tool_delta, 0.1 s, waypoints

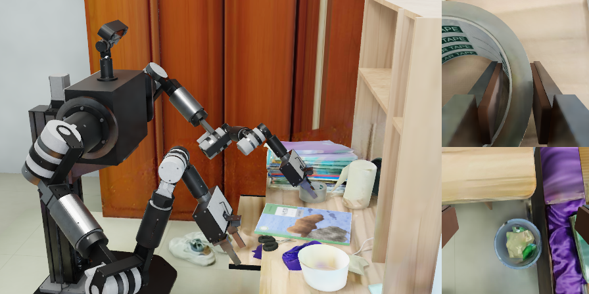R 45 716 1179, 51 85 -9, -17 0 -98, 74. L 334 805 1720, 62 77 -15, -23 0 -97, 16. Base. Camera 843, 0 34 94, 100 0 0

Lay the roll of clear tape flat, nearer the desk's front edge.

R500499501500500500500 L504500492500501500484 B500500500
